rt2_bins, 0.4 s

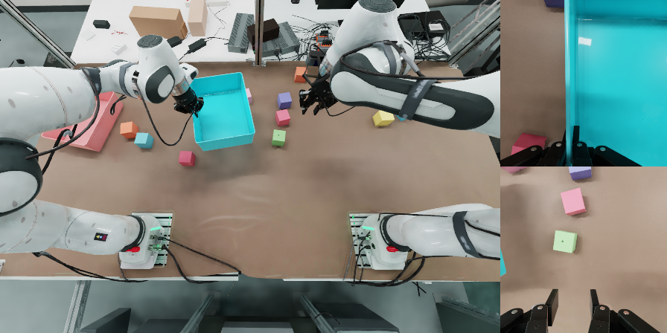R 413 -178 327, -1 11 -99, -1 -99 -11, 39. L 489 284 203, 0 -8 -100, 18 -98 8, 4. Camera -9 32 938, 32 2 -95, 0 -100 -2

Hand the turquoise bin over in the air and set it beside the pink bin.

0 128 128 128 128 128 128 140 159 201 124 127 127 147 255
